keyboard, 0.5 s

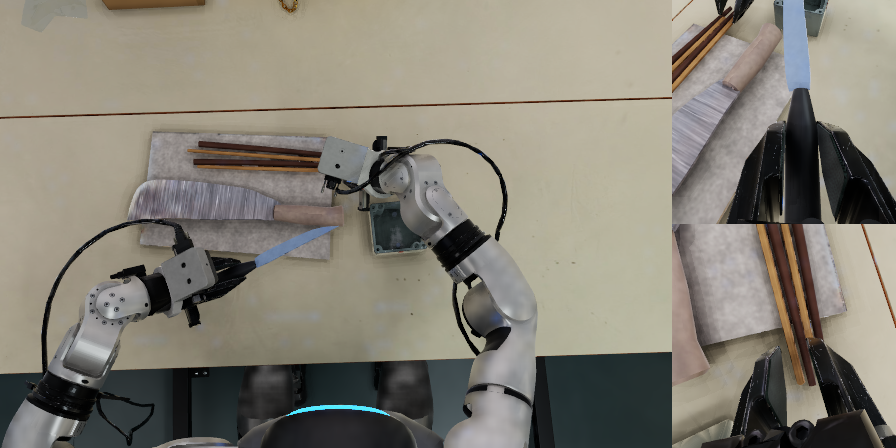R 17 813 228, -49 82 29, 1 -33 94, 18. L -135 756 70, 76 58 29, 37 -2 -93, 20. Camera 850, 0 98 18, 100 0 0

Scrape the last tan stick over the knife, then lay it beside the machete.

R> d68 r59 s25 z30 L> a16 f13 w28 i12 e15 j13 x20
